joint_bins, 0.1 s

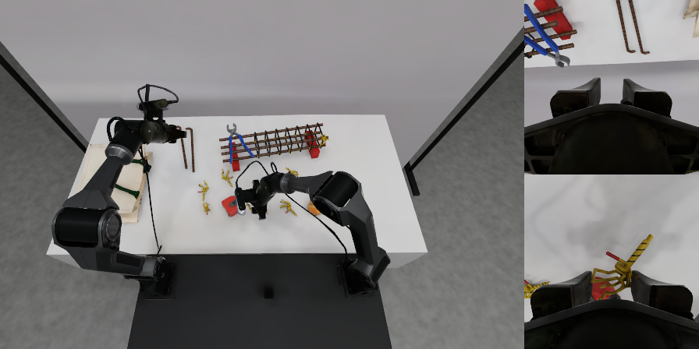R joints 44 122 -67 21 28 -73, 259 22 65, 10 27 -96, -97 -17 -15, 42. L joints -5 86 -69 0 41 0, 401 283 308, 60 -8 -79, 9 100 -3, 26. Camera -161 3 1003, 51 -1 -86, -1 -100 1

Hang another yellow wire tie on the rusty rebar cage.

123 126 130 135 130 132 92 128 128 128 128 128 128 64
